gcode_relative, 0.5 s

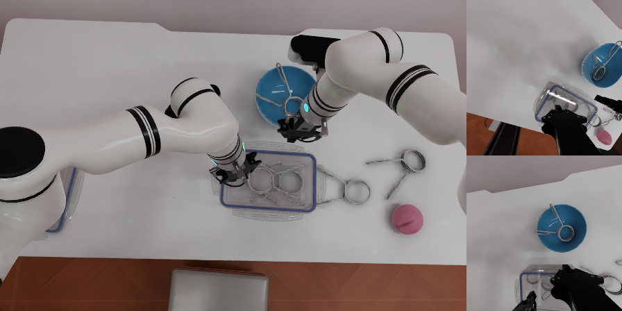R 398 -148 96, -4 12 -99, -3 -99 -12, 0. L 316 -48 86, -5 -22 -97, 47 -87 17, 0. Camera 160 -8 846, 25 -2 -97, 2 -100 3

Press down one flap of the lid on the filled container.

T2 G91 G1 X-2.7 Y-0.6 Z-7.2 A0.1 B0.2 C0.0 S0.0
